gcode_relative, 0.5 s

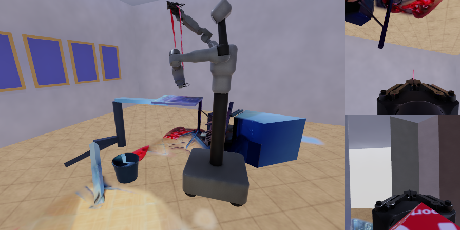R 492 -10 843, 10 99 9, 100 -10 -1, 0. L 429 -283 93, 15 -94 -31, 98 18 -8, 2. Camera -22 1561 311, 28 -92 -29, -96 -29 -2

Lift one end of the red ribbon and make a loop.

T1 G91 G1 X42.9 Y-0.4 Z-10.9 A0.2 B-0.1 C0.2 S0.0
T2 G91 G1 X-107.4 Y9.2 Z49.5 A-6.2 B21.8 C1.9 S0.0
